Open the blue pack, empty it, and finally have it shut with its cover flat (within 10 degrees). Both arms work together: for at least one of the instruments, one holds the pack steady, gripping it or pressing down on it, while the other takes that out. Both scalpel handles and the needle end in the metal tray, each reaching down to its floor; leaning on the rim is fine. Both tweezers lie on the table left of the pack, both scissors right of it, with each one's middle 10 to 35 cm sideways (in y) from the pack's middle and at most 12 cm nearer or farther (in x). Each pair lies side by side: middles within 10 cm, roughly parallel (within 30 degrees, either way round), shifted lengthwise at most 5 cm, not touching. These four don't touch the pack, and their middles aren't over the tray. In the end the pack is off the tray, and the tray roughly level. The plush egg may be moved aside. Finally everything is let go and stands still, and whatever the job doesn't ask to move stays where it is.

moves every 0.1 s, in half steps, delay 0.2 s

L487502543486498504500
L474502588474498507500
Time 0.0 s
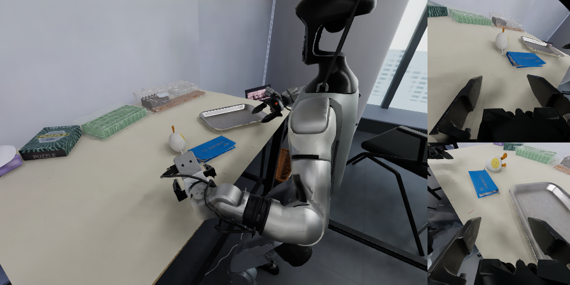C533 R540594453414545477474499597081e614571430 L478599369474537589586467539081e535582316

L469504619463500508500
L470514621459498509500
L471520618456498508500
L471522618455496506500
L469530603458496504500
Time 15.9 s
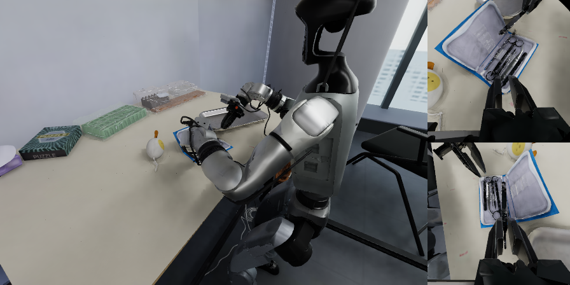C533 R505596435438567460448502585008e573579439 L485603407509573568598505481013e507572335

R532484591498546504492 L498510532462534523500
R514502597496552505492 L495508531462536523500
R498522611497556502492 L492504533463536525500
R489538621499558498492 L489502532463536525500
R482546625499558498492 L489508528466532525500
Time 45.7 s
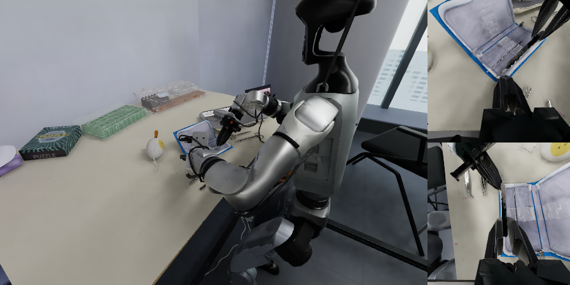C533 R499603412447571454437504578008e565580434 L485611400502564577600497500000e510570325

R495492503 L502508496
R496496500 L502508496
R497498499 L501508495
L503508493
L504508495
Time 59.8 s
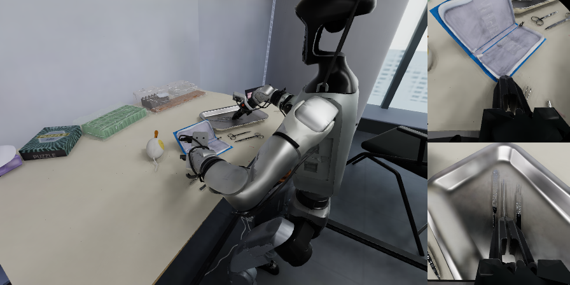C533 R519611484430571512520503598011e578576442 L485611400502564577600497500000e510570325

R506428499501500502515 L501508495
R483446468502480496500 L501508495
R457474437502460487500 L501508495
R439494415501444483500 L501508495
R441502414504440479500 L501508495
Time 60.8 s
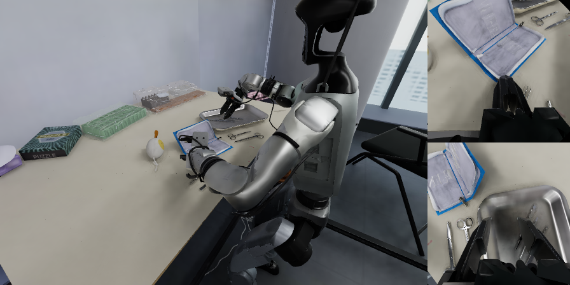C533 R503600461445581481466499594046e566567445 L485611400502564577600497500000e510570325

R449514431501470486500 L501508495
R448514438500486493500 L501508495
R446510442501494497500 L501508495
R468506454 L501508495
R489500462 L501508495
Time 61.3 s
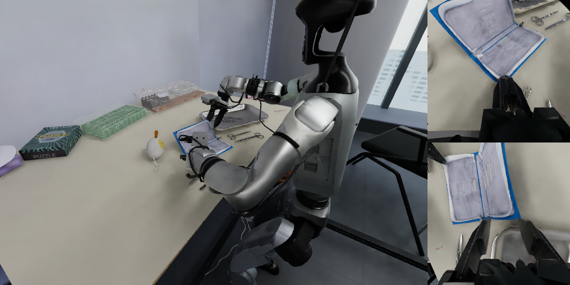C533 R491603444458586470446502584046e554563441 L485611400502564577600497500000e510570325

R510484466 L501508495
R517472459e521502515 L501508495
R525468457e525502518 L501508495
R531474451 L501508495
R529484447 L501508495
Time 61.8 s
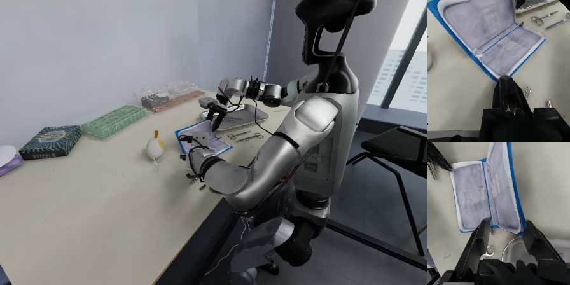C533 R493601438458587474447500585046e554565440 L485611400502564577600497500000e510570325

R527484456 L501508495
R526486458 L501508495
R527486460 L501508495
R528492462 L501496495
R529498463 L501484495
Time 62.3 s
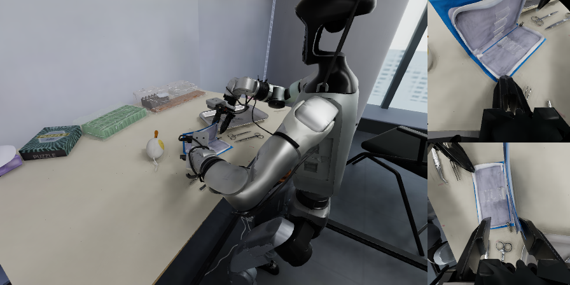C533 R500600428459587471446502584046e559568442 L485611400502564577600497500000e510570325

R528506465 L493470481
R524510467 L483456473
R521518469 L475442463
R518524472 L474432464508502502500
R514526477 L483436457507500503500
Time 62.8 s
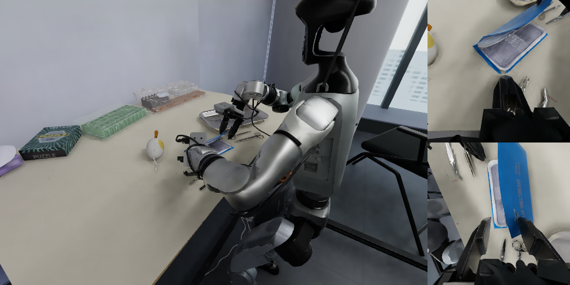C533 R507602422459587471446502584046e562572441 L483610394502569572600495502000e510566322

R509526480 L495440456507500503500
R505524485 L511448453504498502500
R501522490 L519448454502496503500
R497512495 L523450453500496504500
R495506496 L524450455501496506500
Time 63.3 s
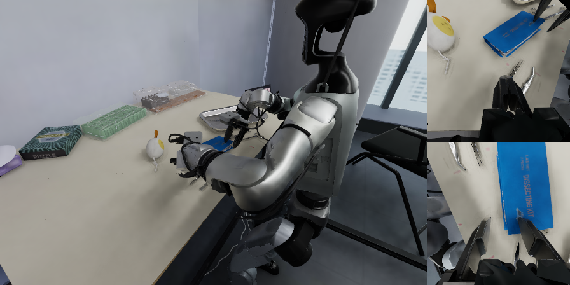C533 R511609417459587471446502584046e566577438 L483603378501574567600494506000e513552314

R495486499 L523450458504496507500
R496472498 L522448463505496509500
R521448520 L517446471510494508500
R548434541 L519456463509488504500
R567436560496504505500 L514476468507488500500
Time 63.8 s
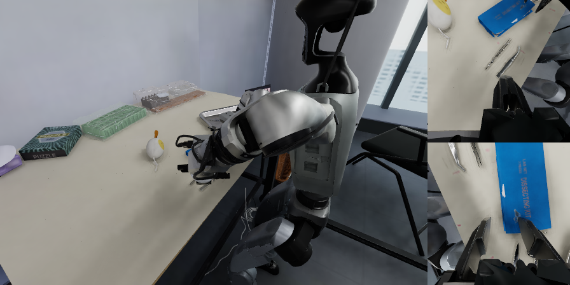C533 R511606418459587472446501584046e569576439 L490596364497580560600497508000e519529314

R571448560490506511500 L513498478502492496500
R575462566489510516500 L511512484498498492500
R573466577490512522500
R570466584492512526500 L496496500
R568466589496514528500e615482470 L494494501e509508488
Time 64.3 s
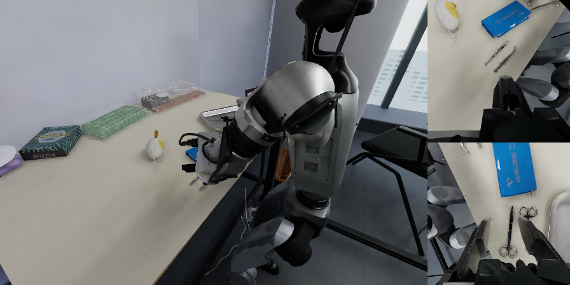C533 R528599432456585471451504587046e585572444 L492594360494578562599496514000e522523315

R572468595495516526500e601472469 L497494502e510508485
R572468592495514526500
R540472562497510523500 L508508493
R517480536501504513500
R502488511499502505500 L499496505
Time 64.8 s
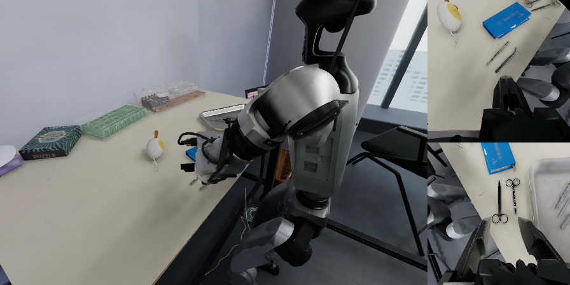C533 R546595451440575472460503592046e607570438 L491593360494578562599496514000e523524314

R503496505 L498498504
R502496503
R502496503
hold
hold
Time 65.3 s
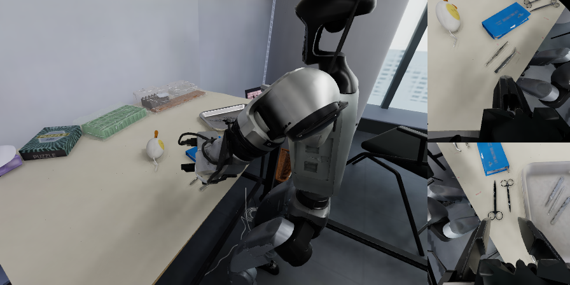C533 R545593452438573472460502592046e608569437 L491593360494578563599496514000e523524314

hold
hold
hold
hold
hold
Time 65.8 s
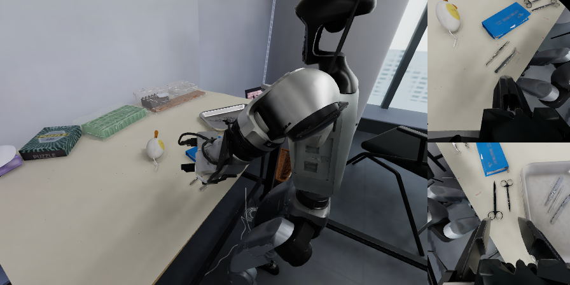C533 R546593452438573472461502592046e608569437 L491593360494578563599496514000e523524314

hold
hold
hold
hold
hold
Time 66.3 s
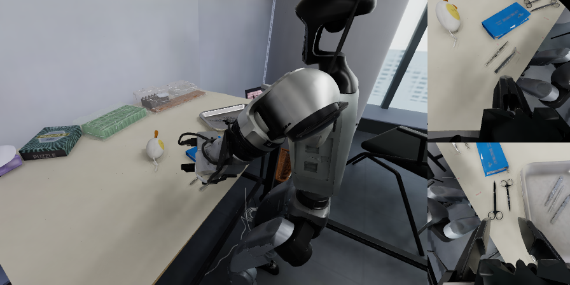C533 R546593452438573472461502592046e608569437 L491593360494578563599496514000e523524313

hold
hold
hold
hold
hold
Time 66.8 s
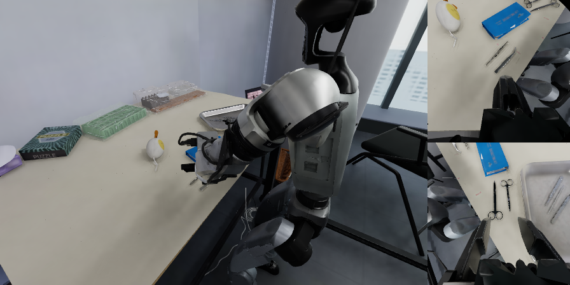C533 R546593452438573472461502592046e608569437 L491593360494578563599496514000e523524313

done
